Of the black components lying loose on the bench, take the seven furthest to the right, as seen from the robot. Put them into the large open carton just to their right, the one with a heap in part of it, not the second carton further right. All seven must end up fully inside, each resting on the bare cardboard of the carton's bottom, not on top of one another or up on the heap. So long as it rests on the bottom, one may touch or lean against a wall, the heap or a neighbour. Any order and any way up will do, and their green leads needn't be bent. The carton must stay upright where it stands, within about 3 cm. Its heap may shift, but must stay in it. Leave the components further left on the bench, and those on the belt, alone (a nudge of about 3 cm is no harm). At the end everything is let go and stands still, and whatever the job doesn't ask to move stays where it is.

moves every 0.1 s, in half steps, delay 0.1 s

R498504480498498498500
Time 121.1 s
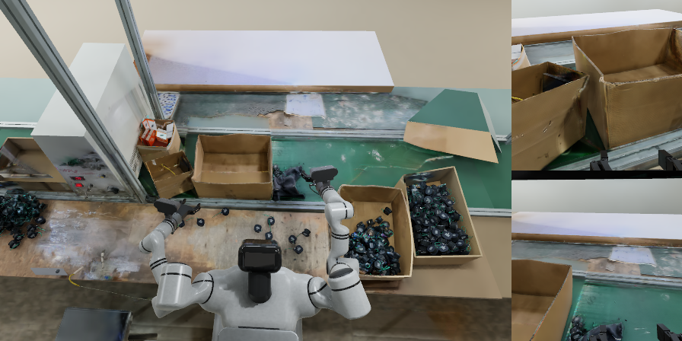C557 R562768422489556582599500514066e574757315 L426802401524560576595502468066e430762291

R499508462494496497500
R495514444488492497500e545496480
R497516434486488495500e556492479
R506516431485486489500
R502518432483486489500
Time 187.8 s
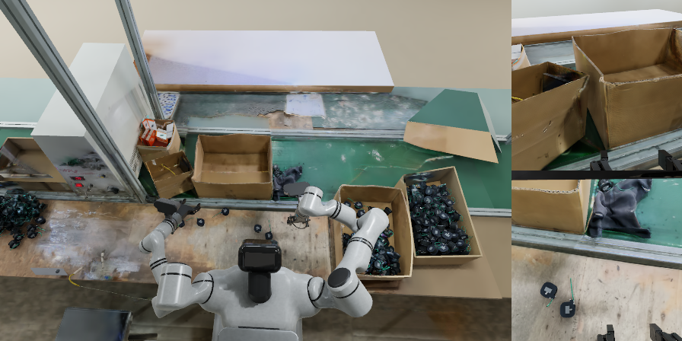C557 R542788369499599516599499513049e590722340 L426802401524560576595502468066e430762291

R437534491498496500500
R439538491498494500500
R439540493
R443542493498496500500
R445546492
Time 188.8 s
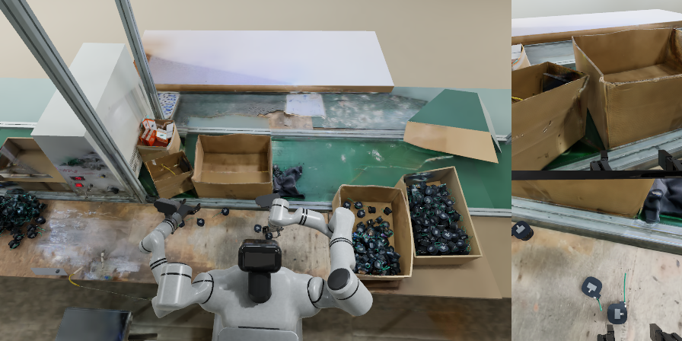C557 R518808366497599514598500518049e570732343 L426802401524560576595502468066e430762291

R496530502
R496524502
R496520500
R496516500
R498516500
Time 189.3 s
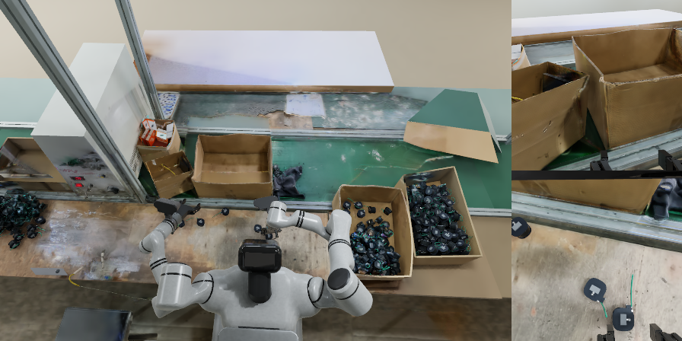C557 R516814367497599514598500518049e569735341 L426802401524560576595502468066e430762291

R498516500
R498516500
R498510500
R500504500
hold
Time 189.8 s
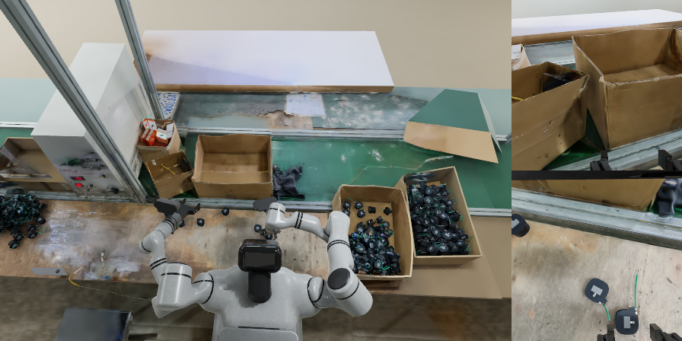C557 R515817367497599514598500518049e568736341 L426802401524560576595502468066e430762291

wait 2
R502520502
R502540504
R500546504
R498542504
R498532502
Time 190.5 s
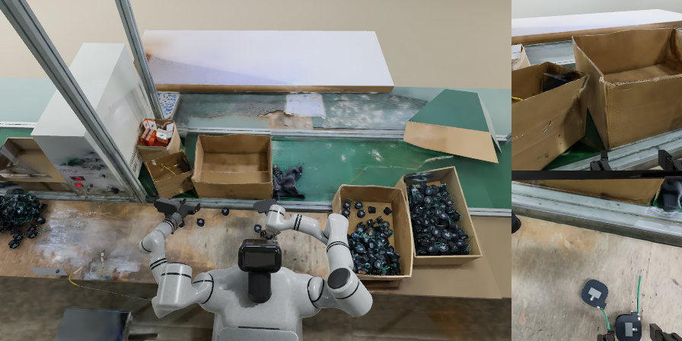C557 R516824368498599514598500518049e567738339 L426802401524560576595502468066e430762291

R498524500
R498512500500500500460
R498504500500500498460
R500500500500500500464
R500500500500500500466
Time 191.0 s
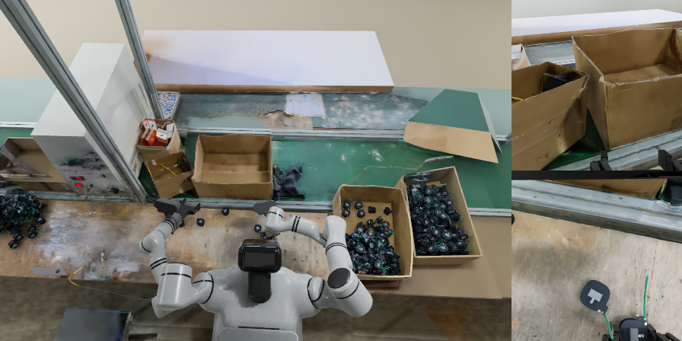C557 R516828368498599514598500518034e566740338 L426802401524560576595502468066e430762291

R500500500500500500466
R500500500500500500466
R500488498
R500476498
R502464498e509476515
R504456498e509474517
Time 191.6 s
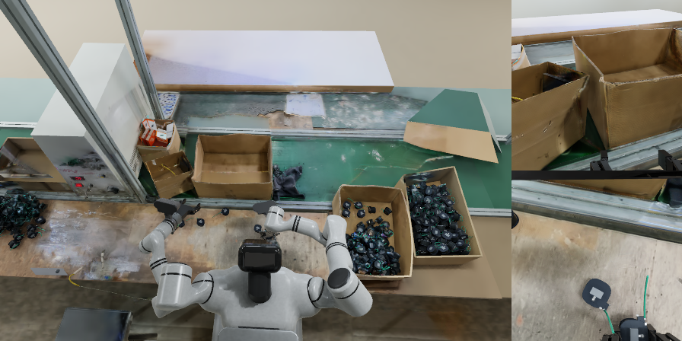C557 R515826368498599513598500518034e567739339 L426802401524560576595502468066e430762291

R504472500
R502490502
hold
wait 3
R514476501
R526456500
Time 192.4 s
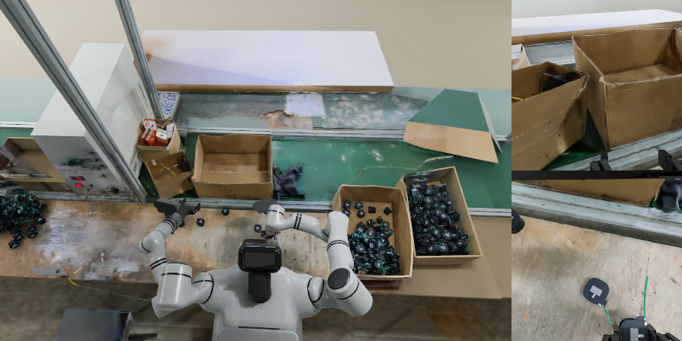C557 R516820367498599514598500518034e569736341 L426802401524560576595502468066e430762291

R548434504
R567420505
R579414508
R583416507500498498490
R583418509
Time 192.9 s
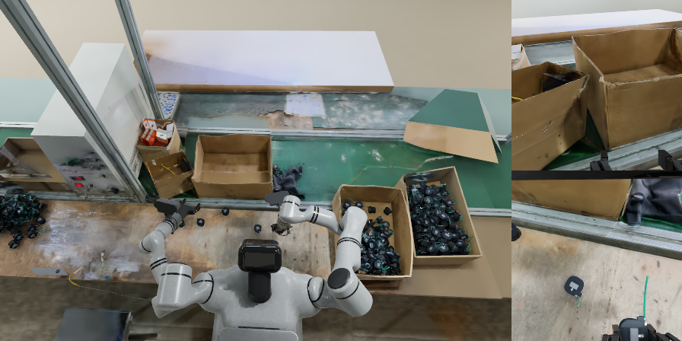C557 R529802367497599513598500519034e581727342 L426802401524560576595502468066e430762291

R585418509500498498490
R589422509502496498490e564462479
R593426508e564462471
R597436508500498498490
R599438510500496500490
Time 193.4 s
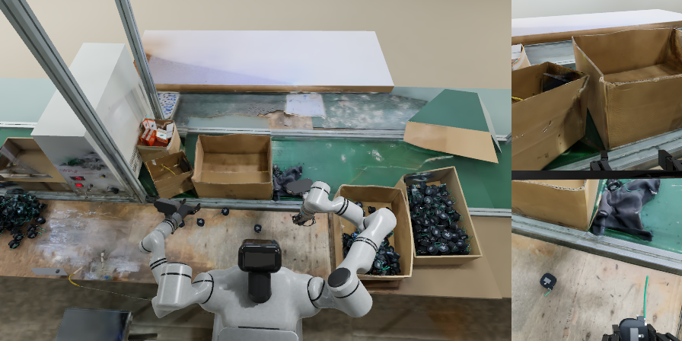C557 R549782369497599514597500524034e597717338 L426802401524560576595502468066e430762291

R589452511
R575466510500502498490
R567478509498500498490
R567480509498498500490
R571486510
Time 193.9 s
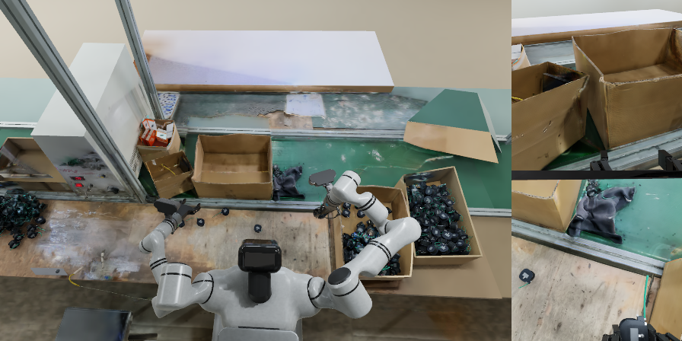C557 R569772372497599513596500528034e608709329 L426802401524560576595502468066e430762291

R571490510500500500490
R569498512
R567502513500500500490
R567510515
R567516515502500500490
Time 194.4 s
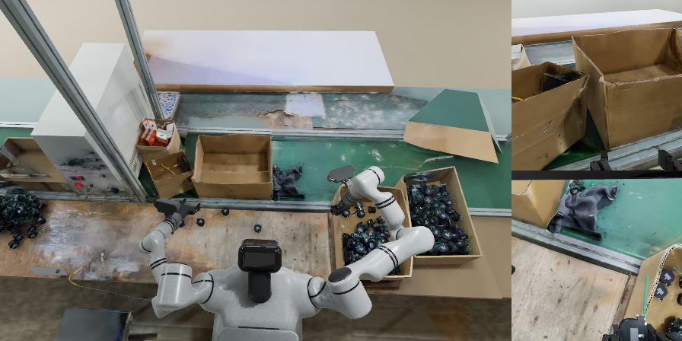C557 R586771375496599513595500530034e614707322 L426802401524560576595502468066e430762291

R565524515
R563530513500500500490
R557538513
R553546510500498500490
R547552508
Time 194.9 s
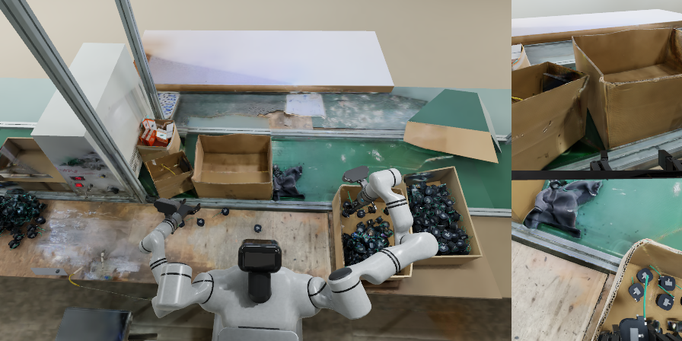C557 R601778379496599513595499533034e616709318 L426802401524560576595502468066e430762291

R543556509
R537560509498500500490
R533562507500498500490
R527564506
R524568504500498500490
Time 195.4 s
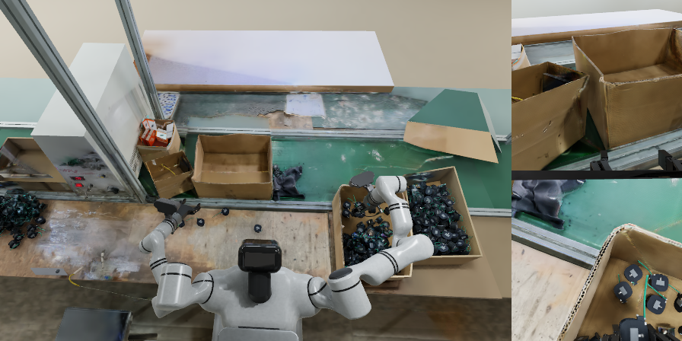C557 R611792381496599514594499534034e615714318 L426802401524560576595502468066e430762291

R520570504
R517570507
R508564505
R502556506
R500546506
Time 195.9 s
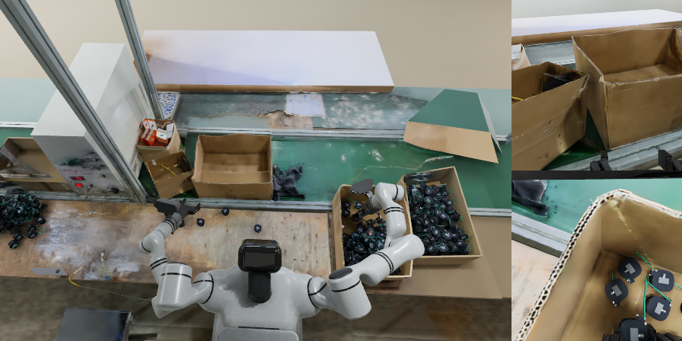C557 R616808382496599513594499535034e612721319 L426802401524560576595502468066e430762291

R500538504
R496530504
R496524504
R498520502
R498518502
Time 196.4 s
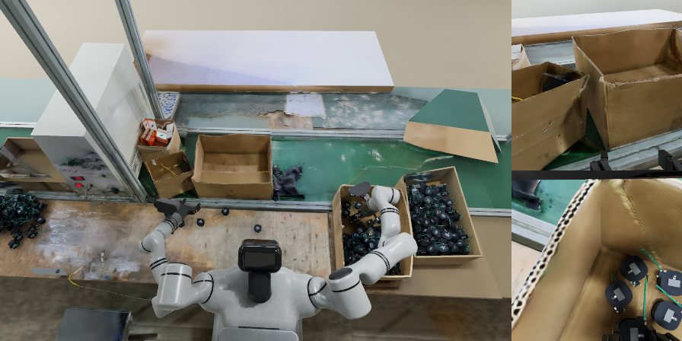C557 R616815383496599514594499535034e609725321 L426802401524560576595502468066e430762291

R498518502
R498518502
R498518502
R500512500
R500506500498498500514
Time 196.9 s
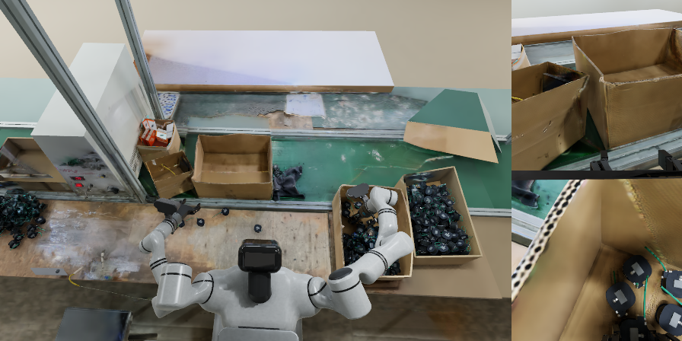C557 R616819384496599513594499535034e607726322 L426802401524560576595502468066e430762291

R500502500498498500514
R496502500500500500512
R496502498
R500504496
hold
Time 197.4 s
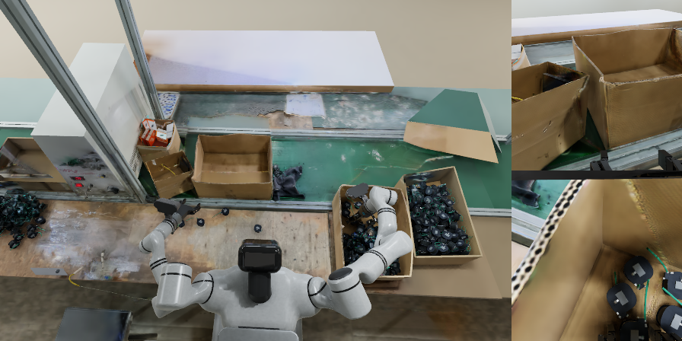C557 R615819384495599513593500536047e607726323 L426802401524560576595502468066e430762291

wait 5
R502480498
R502462496
R505430492
R503408488
R495392488500504500500
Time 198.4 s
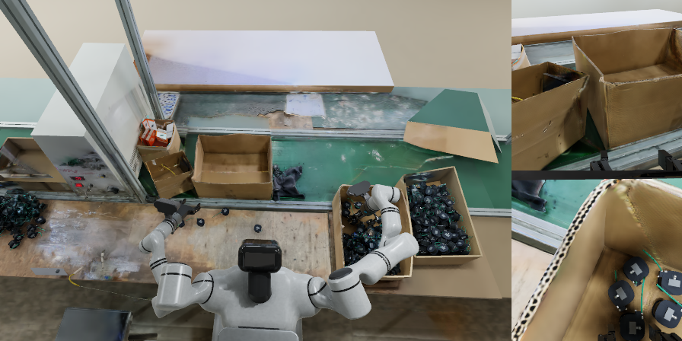C557 R615813383495599513593500536047e610724321 L426802401524560576595502468066e430762291

R487386487500506500500
R469388489500506498500
R457394488498508498500
R435404491498506500500
R423412492500508500500
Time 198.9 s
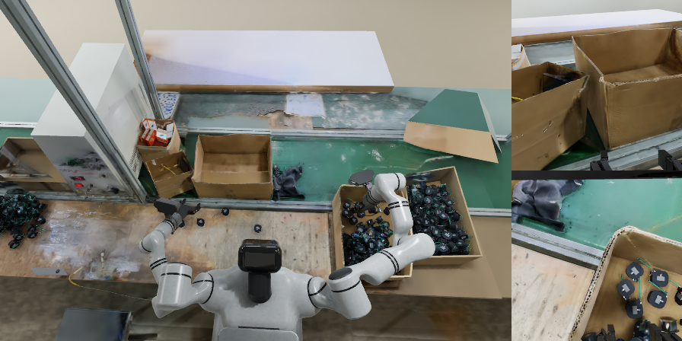C557 R607784379496599512596500528047e615711319 L426802401524560576595502468066e430762291

R425436494500506500500e486490525
R436456497500504498500e482498530
R435476495498504498500
R430482498500502500500
R427490496498504500500
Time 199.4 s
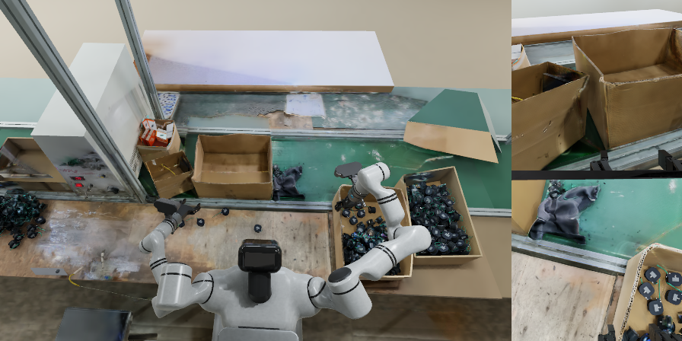C557 R589771378498599512598500521047e611708325 L426802401524560576595502468066e430762291

R427496496498504500500
R428500498498504500500
R428504498498504500500
R428508498500504500500e470498531
R428512498500504500500e470496529
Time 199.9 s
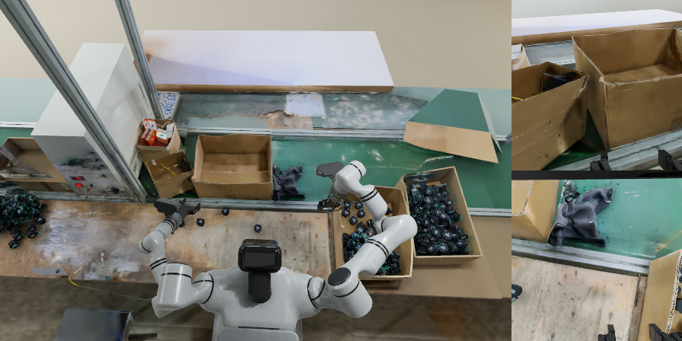C557 R571771377499599510599500514047e604709333 L426802401524560576595502468066e430762291

R428514498500504500500
R428516498498504502500
R430518500498504502500
R430518500500506500500
R430520500500506500500
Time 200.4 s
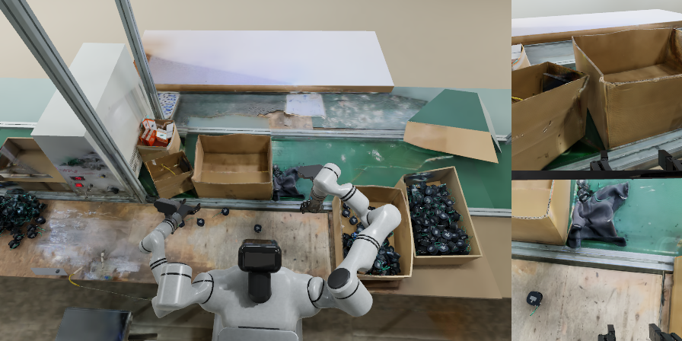C557 R554776377499600509600500507047e595711341 L426802401524560576595502468066e430762291

R430522498498504500500
R430524498498504500500
R430524500500504500500
R432526500500504500500
R432528498498504500500
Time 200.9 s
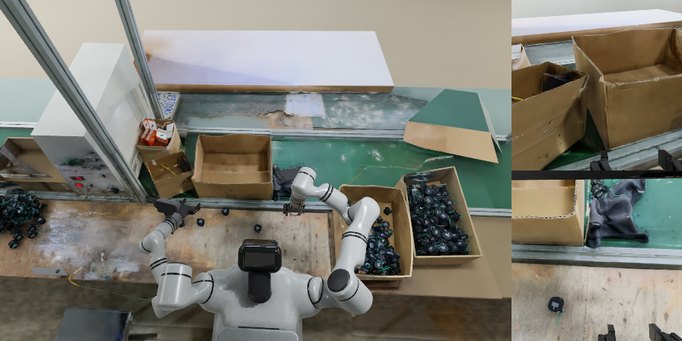C557 R538782377500600509600500501047e582714346 L426802401524560576595502468066e430762291

R432530498498504500500
R434532497500506500500
R436534497
R436536497498504502500
R438538499
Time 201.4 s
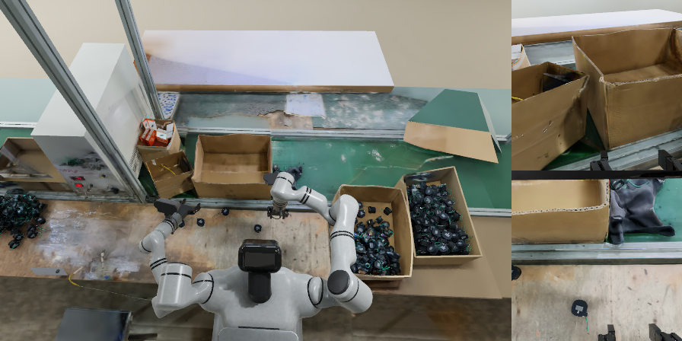C557 R522790376501600508600500496047e568718349 L426802401524560576595502468066e430762291

R442540499500504500500
R444544497
R446548496498502500500
R454552498
R462550499500502500500
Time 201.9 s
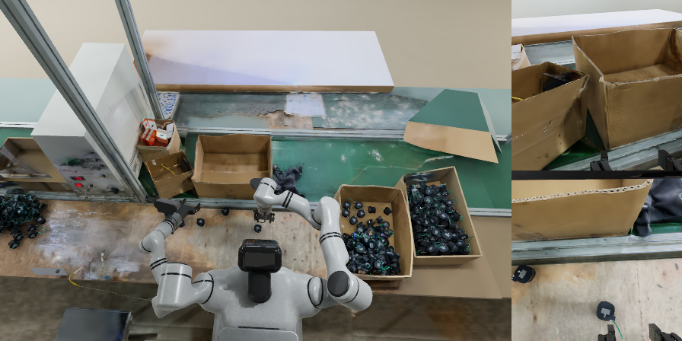C557 R508802377501600507600500492047e555722348 L426802401524560576595502468066e430762291

R476536498
R486530499
R492530503
R494530502
R496524500
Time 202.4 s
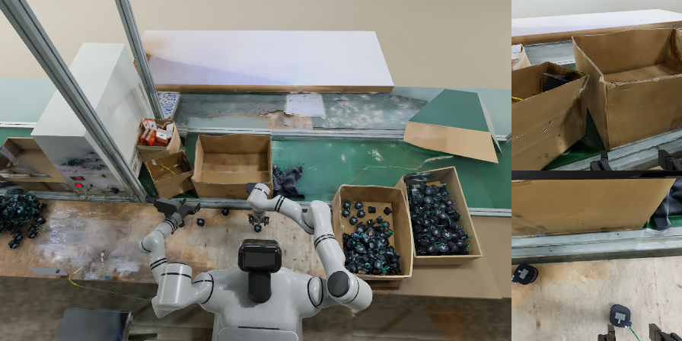C557 R504811377501600507600500492047e549725346 L426802401524560576595502468066e430762291

R498520500
R498516500
R498514500e494492502
R498514500e494492502
R496512504
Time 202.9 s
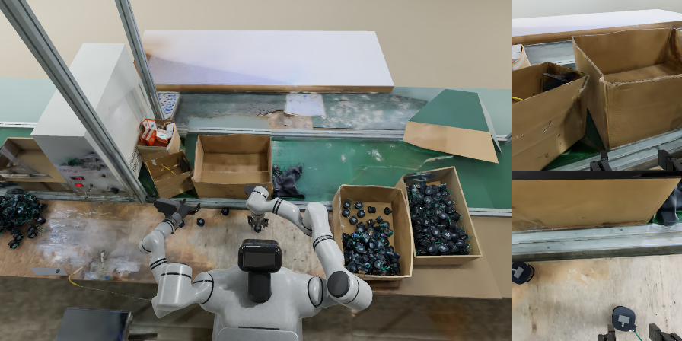C557 R503816377501600507600500492047e548726345 L426802401524560576595502468066e430762291

R498508504
R498504498
hold
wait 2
R500518502
R500538504
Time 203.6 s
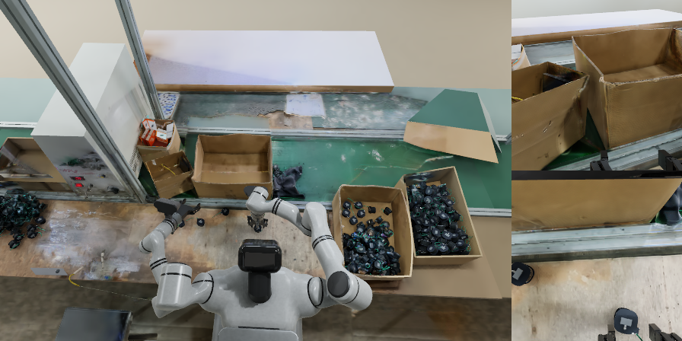C557 R502818377501600507600500492047e547727345 L426802401524560576595502468066e430762291

R500546502
R500544500
R500534500
R500526500
R498512500500500500460
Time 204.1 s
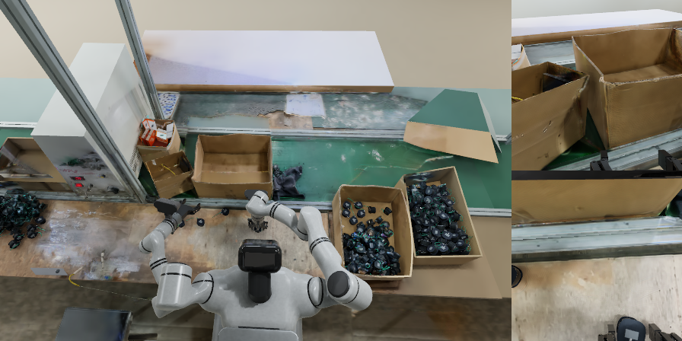C557 R503827378501600507600500492047e544730342 L426802401524560576595502468066e430762291

R498504498500500500460
R498500500500500500465
R500500500500500500465
R500500500500500500465
R500488500
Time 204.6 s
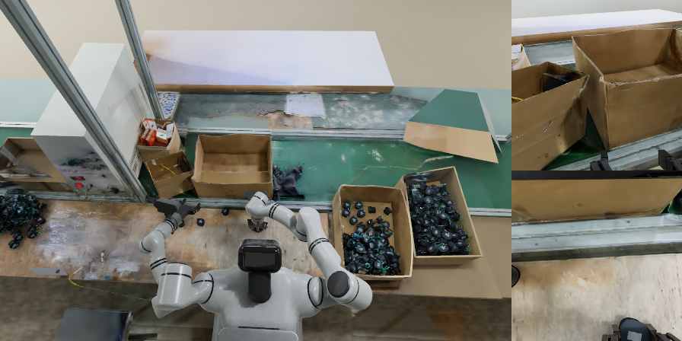C557 R503828378501600507600500492036e543730342 L426802401524560576595502468066e430762291

R500476498
R502462500e516474519
R504456500e516468521
R502470504
R504490506
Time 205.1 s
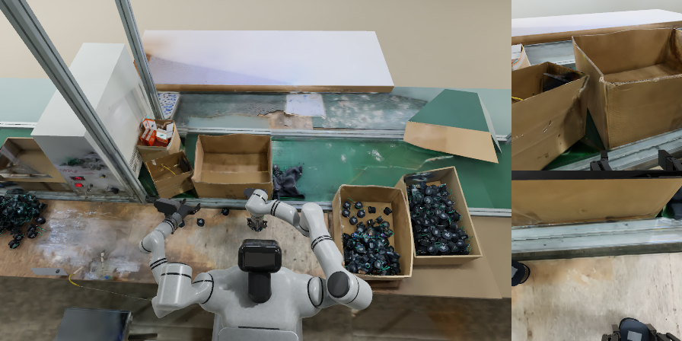C557 R502822377500600507600500492036e546726345 L426802401524560576595502468066e430762291

R504498502
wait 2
R514476497
R526454494
R554432494
R572418492500504500490
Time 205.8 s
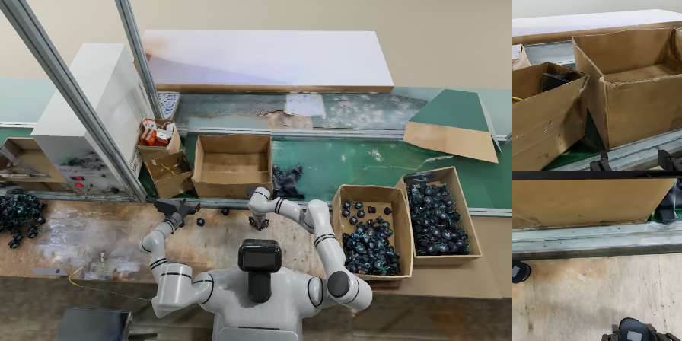C557 R505815376500600507600500492036e552723347 L426802401524560576595502468066e430762291

R584412495500510500490
R586412495500512498490
R588414495500512498490
R588416493502512500490
R592420494502516500490
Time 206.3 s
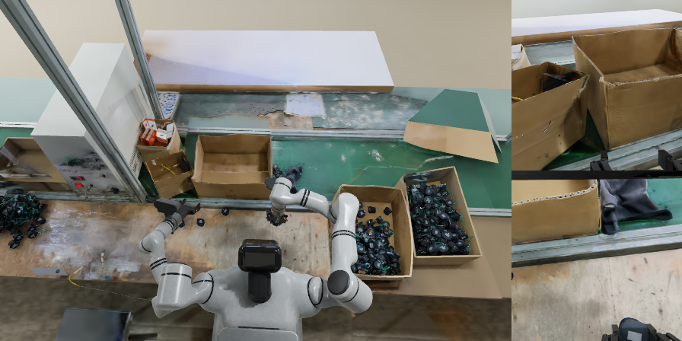C557 R524793373501600506599500485036e572715349 L426802401524560576595502468066e430762291

R594422494500516498490
R600428496500516498490e572472476
R602432496502518500490e574474468
R592450494500516500490
R576462498500514500490
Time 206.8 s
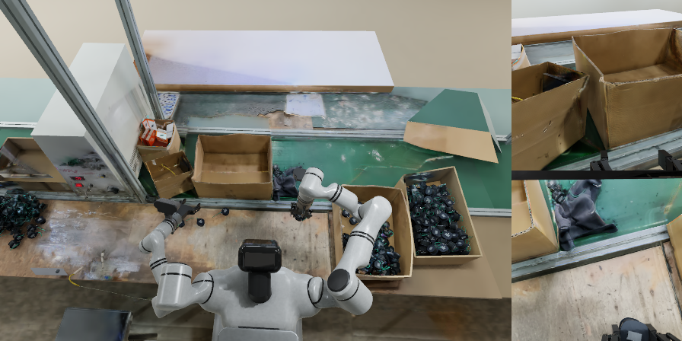C557 R547775371502600507596500472036e591706344 L426802401524560576595502468066e430762291

R568470498500512498490
R570474498500512498490
R570480500500512500490
R572484502500512500490
R574488502500512500490e541478461
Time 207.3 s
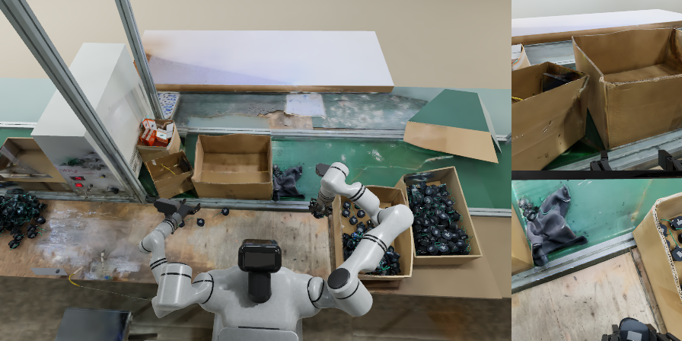C557 R565768371503600506593500463036e602702336 L426802401524560576595502468066e430762291

R574492502500512500490e539478461
R575498506500514500490
R573504506500514500490
R571510506502512500490
R571516508502512500490
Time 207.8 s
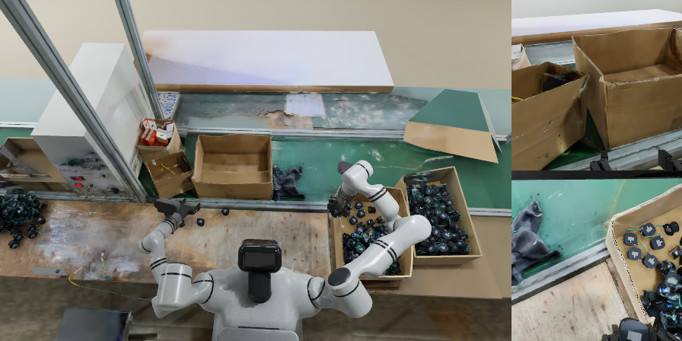C557 R583768372503600506589500455036e610699327 L426802401524560576595502468066e430762291

R569524508500512500490
R567528509500512500490
R561538509500512500490
R557544509500512500490
R547554508500510500490
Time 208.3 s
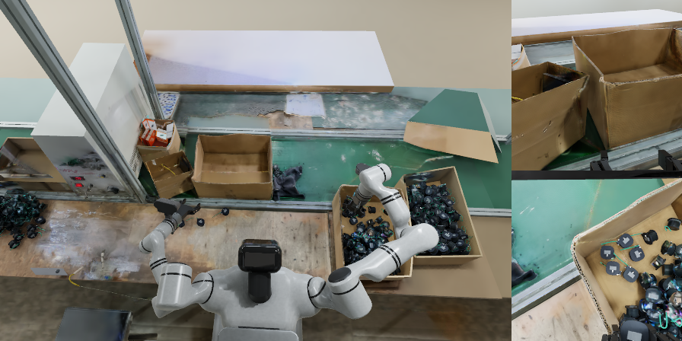C557 R599775374504600506585500447036e614702322 L426802401524560576595502468066e430762291

R539560507500510500490
R527566506500508500490
R521570506500508500490
R510572505500506500490
R506572503500506500490
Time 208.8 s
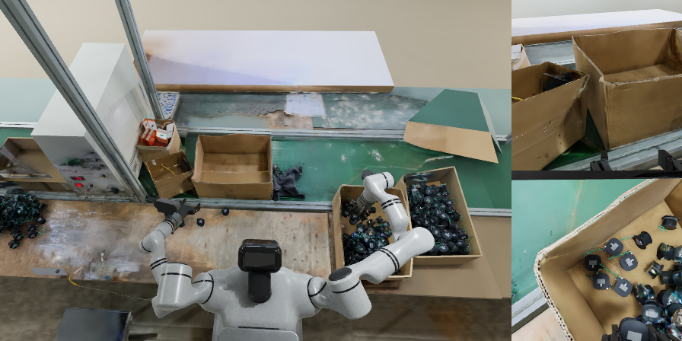C557 R607791376505600506580500440036e615709320 L426802401524560576595502468066e430762291

R498572504500506502490
R496574502500506500490e484552503
R492568503e482550503
R490560503
R492548503
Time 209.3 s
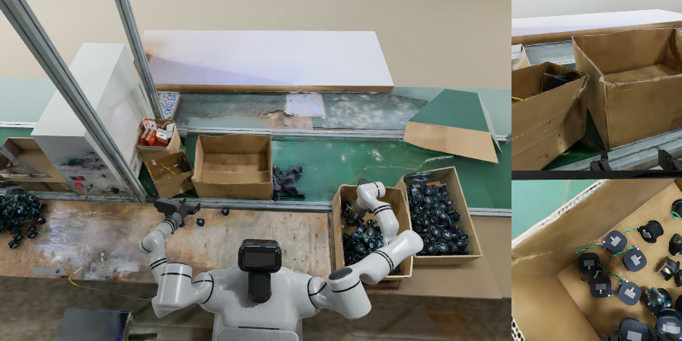C557 R607808377505600506578500437036e612720320 L426802401524560576595502468066e430762291

R496526500
R500520500
R502522502
R500526500
R500522500
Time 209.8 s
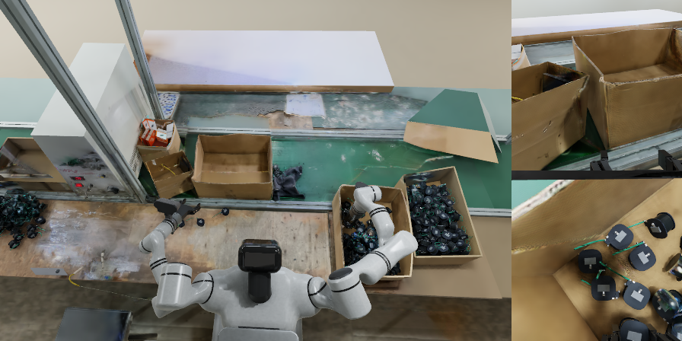C557 R607814377505600506578500437036e610724321 L426802401524560576595502468066e430762291

R500518500
R500516500
R500516500
R502518500
R502512500
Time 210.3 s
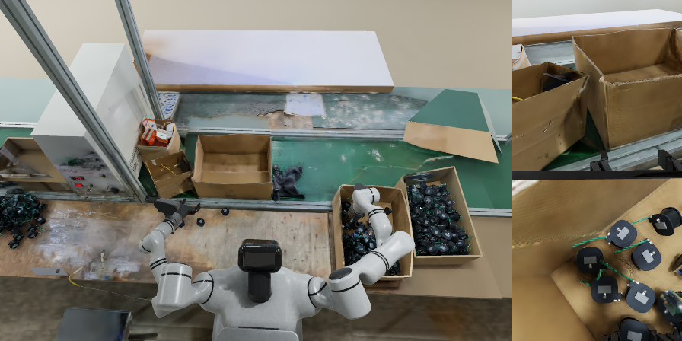C557 R607818377505600506578500437036e609725321 L426802401524560576595502468066e430762291

R500506500500502500514
R500502500500500500512
R500502500500500500510
hold
hold
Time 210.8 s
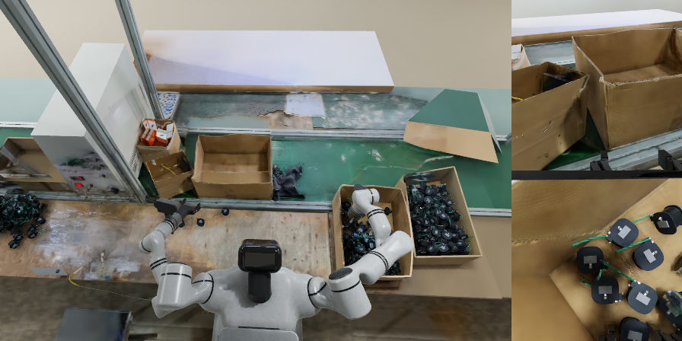C557 R607820377505600506578500437046e608726321 L426802401524560576595502468066e430762291

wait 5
R500482500
R500466498
R500436498
R500418496
R509404493502498500500
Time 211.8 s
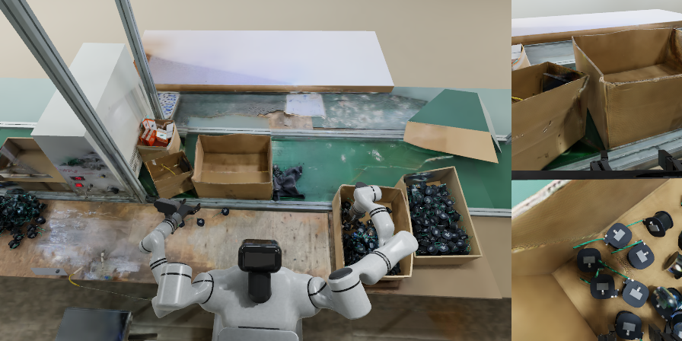C557 R607811376505600505577499437046e611722320 L426802401524560576595502468066e430762291

R515398491504496498500
R521394488
R521396486502496498500
R519394488
R515394489e509452491
